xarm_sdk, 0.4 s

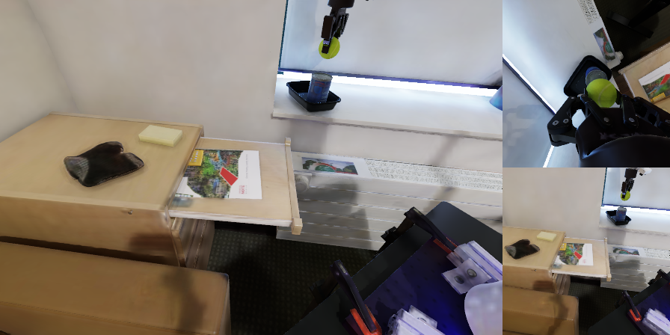R 687 -319 245, 0 -2 -100, -34 94 -2, 61. Camera 137 358 407, 63 -45 -64, -54 -84 6
arm.set_servo_cartesian([686.9, -318.7, 244.9, -179.0, -0.1, -160.3])
arm.set_gripper_position(575)

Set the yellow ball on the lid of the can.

arm.set_servo_cartesian([699.7, -317.7, 237.9, -180.4, 0.2, -159.5])
arm.set_gripper_position(190)
